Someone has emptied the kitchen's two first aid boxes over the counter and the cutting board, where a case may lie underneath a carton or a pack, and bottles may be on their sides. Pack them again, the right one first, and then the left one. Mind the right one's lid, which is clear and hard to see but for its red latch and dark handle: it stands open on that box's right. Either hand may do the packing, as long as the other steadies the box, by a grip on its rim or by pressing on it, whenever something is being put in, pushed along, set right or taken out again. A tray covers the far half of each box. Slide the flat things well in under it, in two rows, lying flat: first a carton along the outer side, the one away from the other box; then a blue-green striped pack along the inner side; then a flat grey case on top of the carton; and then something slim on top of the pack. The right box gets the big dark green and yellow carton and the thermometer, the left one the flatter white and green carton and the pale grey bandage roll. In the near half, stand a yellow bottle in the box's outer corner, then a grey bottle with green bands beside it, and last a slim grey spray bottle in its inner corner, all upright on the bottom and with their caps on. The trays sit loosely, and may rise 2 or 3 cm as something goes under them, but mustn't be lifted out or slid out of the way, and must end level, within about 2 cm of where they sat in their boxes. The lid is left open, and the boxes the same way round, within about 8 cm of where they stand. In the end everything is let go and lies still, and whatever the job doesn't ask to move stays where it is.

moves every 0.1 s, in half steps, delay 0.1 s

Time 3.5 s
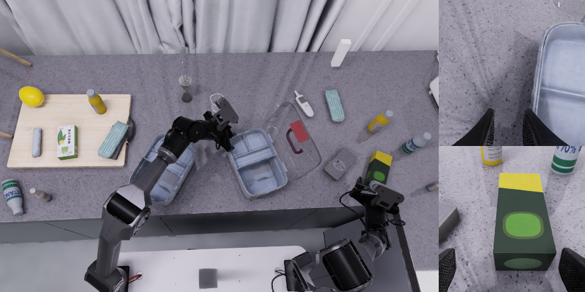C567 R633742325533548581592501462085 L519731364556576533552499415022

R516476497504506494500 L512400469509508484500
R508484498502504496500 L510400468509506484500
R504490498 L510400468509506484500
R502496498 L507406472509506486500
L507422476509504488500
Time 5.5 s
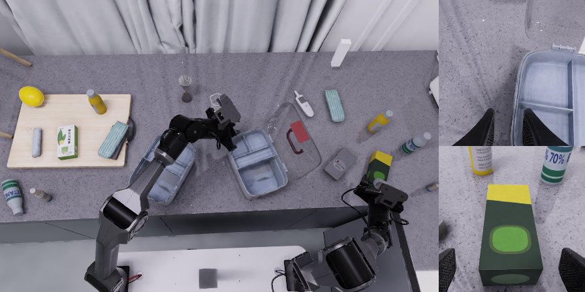C567 R637742327537546581591500459085 L521721361560573534549500413022

R513532529 L520570497487502517500
R505512518504494496500 L518562497489502517500
R497498512504494496500 L512540495493502512500
R495494512504494496500 L506522494496502506500
R496494510504494498500 L504508494498502504478
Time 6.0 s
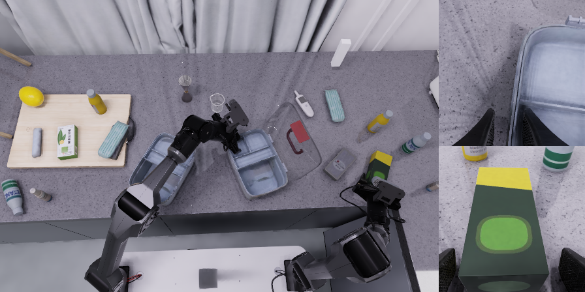C567 R640749330537548580591500459085 L524732361552580529549499413022

R496494510504494498500 L502504496500500502478
R496494508504496498500 L502504494498500502491
R496498504 L502506496
L502506496
L500506496
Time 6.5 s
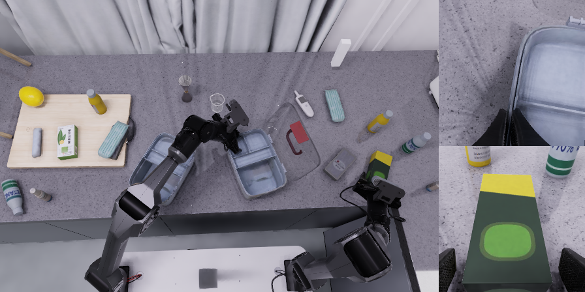C567 R640748331536545582592499460085 L524732361552580529550499413004

L500508496
L502512496
L500512496
L500512496
L500512496
L502512496
L502512496
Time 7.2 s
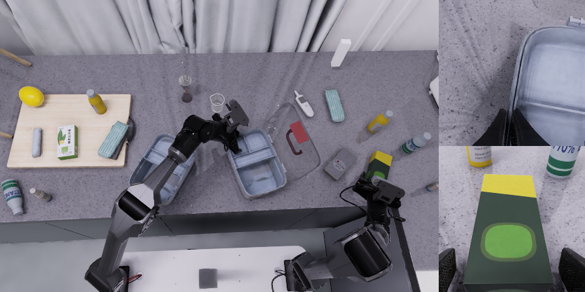C567 R640748331535545582592499461085 L524732361552580529550499413004

L500512496
L502510496
L502510496
L502510496
L502510496
R500500500500500500460 L502510496
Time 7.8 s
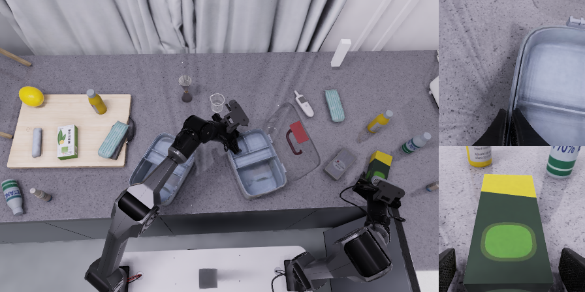C567 R640748331535545582592499461085 L524732361552580529550499413004

R500500500500500500460 L502510496
R500500500500500500460 L502510496
R500500500500500500460 L502510496
R500500500500500500460 L502510496
R500500500500500500460 L502510496
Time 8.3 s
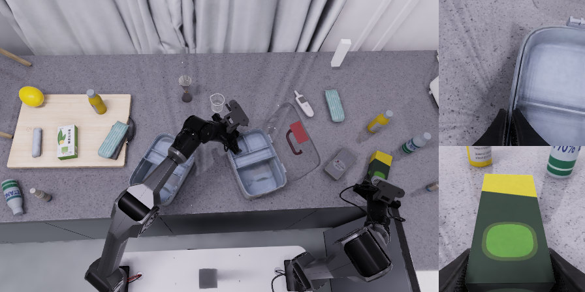C567 R639748331535545582592499461055 L524732361552580529550499413004

R498470500498502498490 L502510496
R494440502496502496490 L502510496
R482398505495512488490 L502510496
R473360511495518478490 L502510496
R464342508499526474490 L502510496
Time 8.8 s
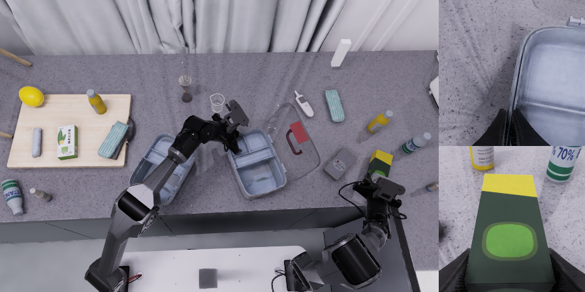C567 R637741331538548579591496459055 L524732361552580529550499413004

R458340502505532476490 L502508496
R452346492513536485490 L500510496
R449350483518538493490 L502508496
R441350475526536503490 L500508496
R435348469530532509490 L502508496
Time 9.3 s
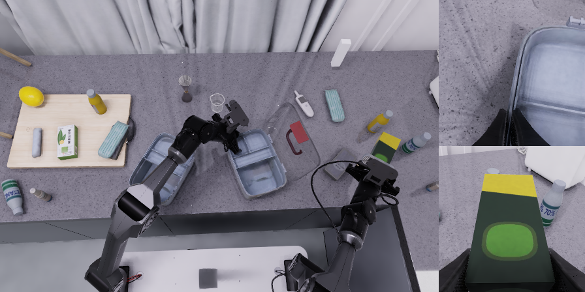C567 R623713334555539574583489445055 L524732361552580529550499413004

R424352462531524518490 L500508496
R416354458531516524490 L500508496
R404366453523502527490 L500508496
R398374451517490527490 L502508496
R386400454499468516490 L502508496
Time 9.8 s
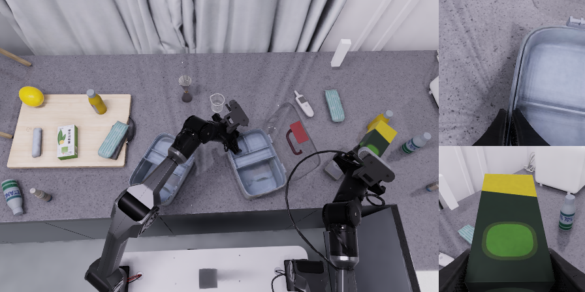C567 R601687330550536579579518441055 L524732361552580529550499413004

R378420458488452503490 L500508496
R380456464475434481490 L500508496
R387484470470426462490 L500508496
R401520477468422448490 L500508498
R407542483471420442490 L502508496
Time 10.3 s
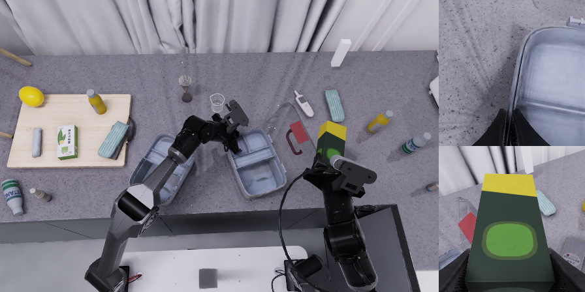C567 R570679322509550586597515481055 L524732361552580529550499413004

R420576488466426448490 L502508496
R428606490460432454490 L500508496
R450622496453452470490 L500508496
R468622498451470484490 L502508498
R486604505456486492490 L502508498
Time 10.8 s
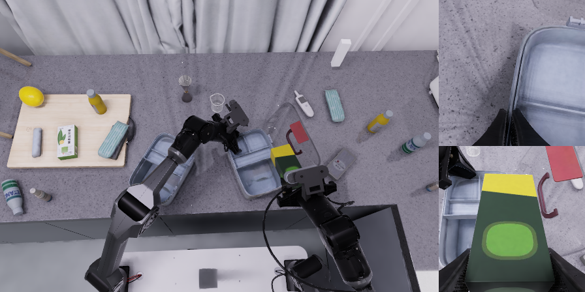C567 R553698315483572567595495530055 L524732361552580529550499413004

R494584504462494496490 L500508496
R502550504476498495490 L500508496
R508526506486500493490 L500508496
R510514506492500492490 L502508496
R512510507494502492490 L502508498
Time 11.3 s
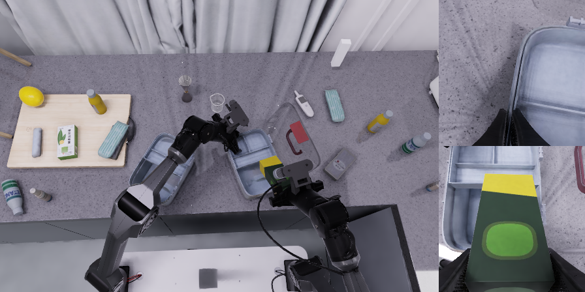C567 R551710315479583552594501535055 L524732361552580529550499413004

R512510505494502492490 L500508496
R512510505494502492490 L500508496
R510506504496502494490 L500508496
R508502504 L500508498
R506498502 L500508498
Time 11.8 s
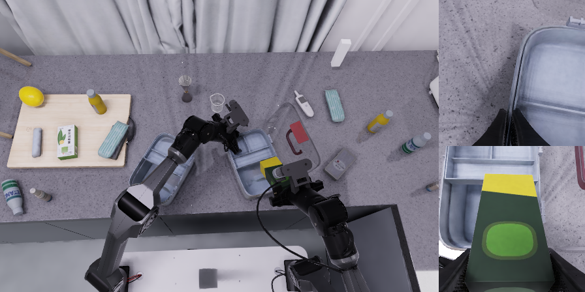C567 R551711315481584550594500535055 L524732361552580529550499413004

R504496502 L500508496
R502496502 L500508496
L500508498
L502508496
L500508496
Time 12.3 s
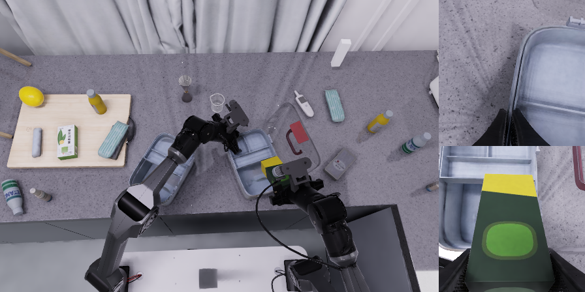C567 R552711316482585550594499535055 L524732361552580529550499413004

L502508496
L500508498
R496522510488498495490 L500508496
R491544522478498491490 L502508496
R487560527475500489490 L500508498
R483568527473500489490 L500508498
R478570531480504493490 L500508498
R474564535490506498490 L500508496
